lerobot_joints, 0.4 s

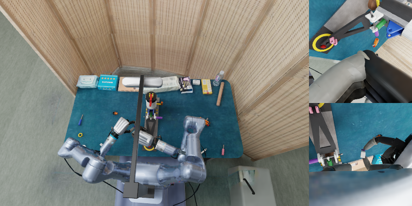R joints 84 -95 158 128 104 100 -101, 251 66 274, 60 33 -73, -7 93 36, 30, tips -10 101 119, -23 123 145, -29 85 92, -45 83 82, -60 78 70. L joints -28 -90 7 -94 101 92 16, 304 106 212, 20 -77 -60, 69 -33 65, 17, tips -3 95 111, 16 111 141, 19 65 66, 34 65 59, 50 71 53. Camera -83 -48 1322, 46 2 -89, 5 -100 0
{"right_j1.pos": 83.8, "right_j2.pos": -95.2, "right_j3.pos": 158.0, "right_j4.pos": 128.3, "right_j5.pos": 104.4, "right_j6.pos": 100.3, "right_j7.pos": -100.8, "right_grip.pos": 31, "right_thumb_x.pos": -9.9, "right_thumb_y.pos": 101.2, "right_thumb_z.pos": 119.5, "right_index_x.pos": -22.7, "right_index_y.pos": 123.0, "right_index_z.pos": 145.4, "right_middle_x.pos": -29.5, "right_middle_y.pos": 84.8, "right_middle_z.pos": 92.0, "right_ring_x.pos": -45.0, "right_ring_y.pos": 82.8, "right_ring_z.pos": 82.1, "right_little_x.pos": -60.0, "right_little_y.pos": 78.1, "right_little_z.pos": 70.3, "left_j1.pos": -28.0, "left_j2.pos": -89.8, "left_j3.pos": 6.9, "left_j4.pos": -94.4, "left_j5.pos": 101.0, "left_j6.pos": 91.9, "left_j7.pos": 16.1, "left_grip.pos": 17, "left_thumb_x.pos": -3.0, "left_thumb_y.pos": 95.0, "left_thumb_z.pos": 110.6, "left_index_x.pos": 16.3, "left_index_y.pos": 110.5, "left_index_z.pos": 141.1, "left_middle_x.pos": 18.7, "left_middle_y.pos": 65.1, "left_middle_z.pos": 66.2, "left_ring_x.pos": 33.8, "left_ring_y.pos": 65.4, "left_ring_z.pos": 59.1, "left_little_x.pos": 50.0, "left_little_y.pos": 71.2, "left_little_z.pos": 53.3}

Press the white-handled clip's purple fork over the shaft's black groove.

{"right_j1.pos": 83.4, "right_j2.pos": -98.3, "right_j3.pos": 158.7, "right_j4.pos": 121.9, "right_j5.pos": 104.5, "right_j6.pos": 102.6, "right_j7.pos": -91.7, "right_grip.pos": 31, "right_thumb_x.pos": -9.9, "right_thumb_y.pos": 101.3, "right_thumb_z.pos": 119.3, "right_index_x.pos": -22.7, "right_index_y.pos": 122.7, "right_index_z.pos": 145.4, "right_middle_x.pos": -29.5, "right_middle_y.pos": 84.8, "right_middle_z.pos": 92.0, "right_ring_x.pos": -45.0, "right_ring_y.pos": 82.8, "right_ring_z.pos": 82.1, "right_little_x.pos": -60.1, "right_little_y.pos": 78.1, "right_little_z.pos": 70.3, "left_j1.pos": -28.0, "left_j2.pos": -89.8, "left_j3.pos": 6.9, "left_j4.pos": -94.4, "left_j5.pos": 101.0, "left_j6.pos": 91.9, "left_j7.pos": 16.1, "left_grip.pos": 0, "left_thumb_x.pos": -3.0, "left_thumb_y.pos": 95.0, "left_thumb_z.pos": 110.8, "left_index_x.pos": 16.3, "left_index_y.pos": 110.4, "left_index_z.pos": 141.0, "left_middle_x.pos": 18.6, "left_middle_y.pos": 65.1, "left_middle_z.pos": 66.1, "left_ring_x.pos": 33.8, "left_ring_y.pos": 65.4, "left_ring_z.pos": 59.1, "left_little_x.pos": 49.9, "left_little_y.pos": 71.3, "left_little_z.pos": 53.2}
